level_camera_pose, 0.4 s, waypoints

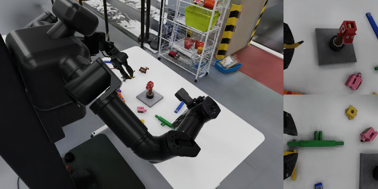R 191 871 700, -37 87 34, 67 0 74, 34. L -60 803 1006, 49 87 -1, -68 38 -63, 7. Camera 924, 1 69 73, 100 -1 0
R548718425463587534567500574034 L485701502549587499432538437007

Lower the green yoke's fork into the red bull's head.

R543728429463586534567500574034 L485701501549587500432538437000
